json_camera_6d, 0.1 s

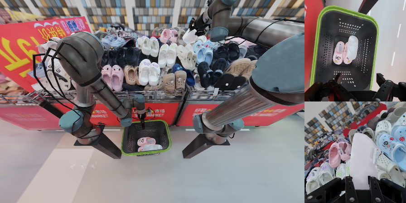R 308 -532 664, -11 -22 97, 83 51 21, 35. L -89 232 819, 3 85 53, 21 51 -83, 88. Camera 1399, 0 -68 -73
{"right": {"position": [0.308, -0.532, 0.664], "rotation": [0.542, -0.830, -0.133, 0.834, 0.510, 0.211], "gripper": 0.035}, "left": {"position": [-0.089, 0.232, 0.819], "rotation": [0.978, -0.131, 0.161, 0.206, 0.514, -0.833], "gripper": 0.088}}

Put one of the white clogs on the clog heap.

{"right": {"position": [0.370, -0.587, 0.726], "rotation": [0.430, -0.882, -0.192, 0.884, 0.368, 0.289], "gripper": 0.000}, "left": {"position": [-0.081, 0.323, 0.890], "rotation": [0.937, -0.219, 0.271, 0.343, 0.448, -0.826], "gripper": 0.083}}
